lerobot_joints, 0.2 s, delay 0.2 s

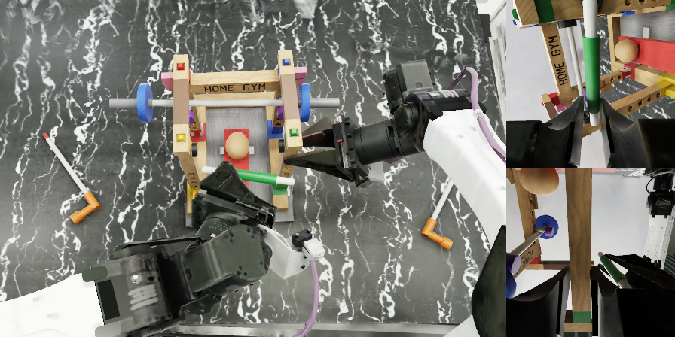R joints 10 105 74 -54 -60 96, 312 -88 187, -10 87 -49, -99 -10 1, 20. L joints -68 83 62 -17 -39 55, 256 5 223, 81 -33 -48, -50 5 -87, 14. Camera 61 -27 803, 34 0 -94, 4 -100 2
{"right_j1.pos": 9.8, "right_j2.pos": 104.9, "right_j3.pos": 73.7, "right_j4.pos": -54.4, "right_j5.pos": -60.4, "right_j6.pos": 96.1, "right_grip.pos": 22, "left_j1.pos": -68.3, "left_j2.pos": 83.3, "left_j3.pos": 61.6, "left_j4.pos": -16.6, "left_j5.pos": -38.9, "left_j6.pos": 55.0, "left_grip.pos": 15}

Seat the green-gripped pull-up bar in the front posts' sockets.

{"right_j1.pos": 9.8, "right_j2.pos": 104.9, "right_j3.pos": 73.7, "right_j4.pos": -54.4, "right_j5.pos": -60.4, "right_j6.pos": 96.1, "right_grip.pos": 8, "left_j1.pos": -65.2, "left_j2.pos": 83.9, "left_j3.pos": 62.6, "left_j4.pos": -15.7, "left_j5.pos": -35.7, "left_j6.pos": 57.2, "left_grip.pos": 0}
